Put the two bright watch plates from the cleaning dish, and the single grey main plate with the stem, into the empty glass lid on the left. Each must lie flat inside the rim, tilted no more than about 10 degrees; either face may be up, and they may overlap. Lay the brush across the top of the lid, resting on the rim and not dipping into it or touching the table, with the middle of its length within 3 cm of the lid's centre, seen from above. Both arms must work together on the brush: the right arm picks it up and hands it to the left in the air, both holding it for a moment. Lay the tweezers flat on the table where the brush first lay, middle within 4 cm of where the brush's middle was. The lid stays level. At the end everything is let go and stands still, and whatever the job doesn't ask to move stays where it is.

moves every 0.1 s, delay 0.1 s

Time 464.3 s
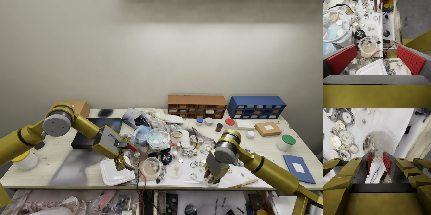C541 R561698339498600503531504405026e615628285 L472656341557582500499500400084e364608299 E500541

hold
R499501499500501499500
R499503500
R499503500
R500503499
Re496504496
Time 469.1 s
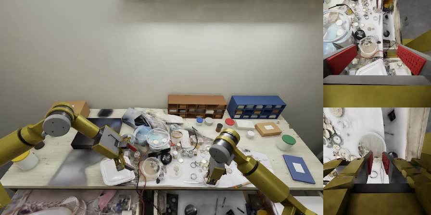C541 R560695336500600502474502404021e602633278 L472656341557582500499500400084e364608299 E500541

R495500493499529501500
R496500495499523501500
R497500496500516500500
R499500498500508500500e502500500
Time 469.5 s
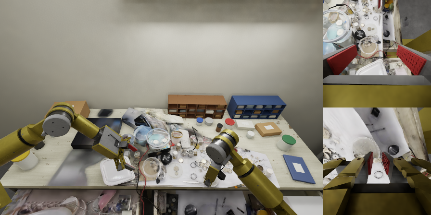C541 R558695334500600501439501421021e595635274 L472656341557582500499500400084e364608299 E500541

Re506499504
hold
hold
hold
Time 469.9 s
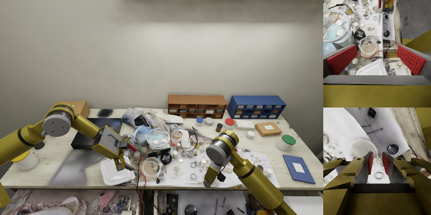C541 R558696333500600500436500423021e596636273 L472656341557582500499500400084e364608299 E500541

R500501500
R501503500
R501504500
R500504500e509498505
R499504500e511498506
R501504501
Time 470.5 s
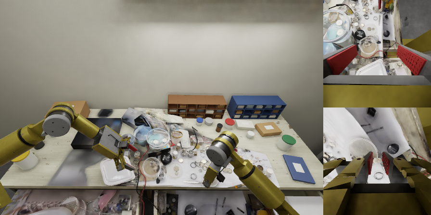C541 R558697333499600501436500423021e597636274 L472656341557582500499500400084e364608299 E500541

R500503501
hold
hold
hold
